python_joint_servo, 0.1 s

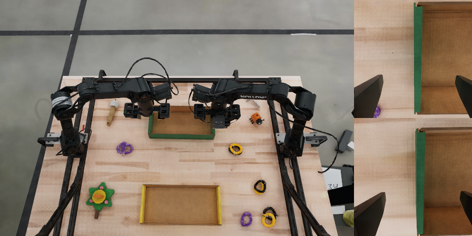R joints -21 108 80 -62 0 -110, 126 -143 90, 0 1 -100, 2 100 1, 77. L joints 23 109 80 -62 0 -67, 128 141 91, 0 -1 -100, -2 -100 1, 75. Camera -301 6 1047, 41 1 -91, 0 -100 -1
right.servo_j([-0.361, 1.891, 1.394, -1.086, 0.005, -1.922])
right.gripper.move(0.077)
left.servo_j([0.399, 1.896, 1.400, -1.080, 0.006, -1.170])
left.gripper.move(0.075)

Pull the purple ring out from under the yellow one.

right.servo_j([-0.360, 1.890, 1.423, -1.123, 0.006, -1.921])
right.gripper.move(0.080)
left.servo_j([0.398, 1.888, 1.419, -1.108, 0.006, -1.170])
left.gripper.move(0.080)
